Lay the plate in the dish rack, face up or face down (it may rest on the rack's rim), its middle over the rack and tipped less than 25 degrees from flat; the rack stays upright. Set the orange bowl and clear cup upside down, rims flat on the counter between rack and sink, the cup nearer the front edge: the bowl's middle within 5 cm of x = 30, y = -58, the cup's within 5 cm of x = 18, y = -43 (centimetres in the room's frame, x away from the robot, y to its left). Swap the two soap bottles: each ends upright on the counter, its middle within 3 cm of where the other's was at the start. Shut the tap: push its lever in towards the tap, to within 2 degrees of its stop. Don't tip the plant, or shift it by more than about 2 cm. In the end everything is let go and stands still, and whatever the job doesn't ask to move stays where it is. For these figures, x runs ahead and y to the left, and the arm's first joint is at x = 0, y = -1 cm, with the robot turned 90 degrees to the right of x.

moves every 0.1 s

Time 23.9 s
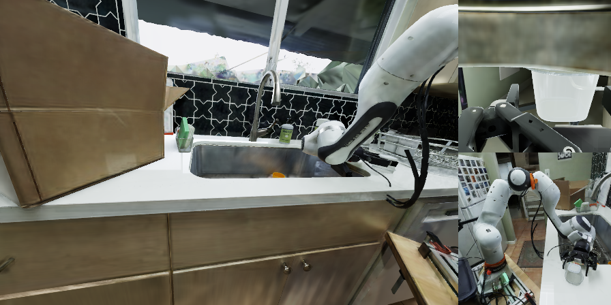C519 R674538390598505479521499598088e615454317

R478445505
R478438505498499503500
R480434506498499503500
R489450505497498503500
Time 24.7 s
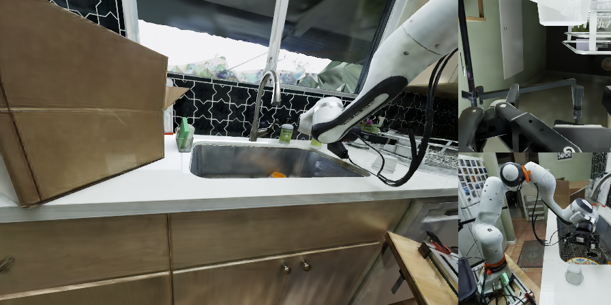C519 R664518392597508477523498597088e618448311

R505493503497497499500
R505495502497498500500
R504497500
R503498499
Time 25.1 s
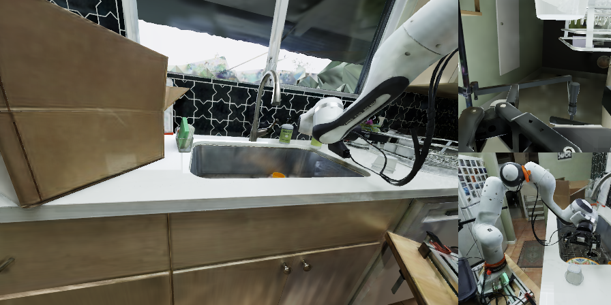C519 R665517392598506479521500598088e618448311

R502499499
hold
hold
hold
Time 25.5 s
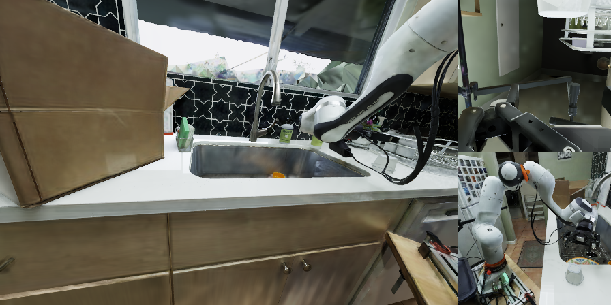C519 R666516392598507479521500598088e619447310

R500502501
R500502501
R500502502
R500502502
R499502502
R499502502
R477514505491495505460
R455526507481491510460
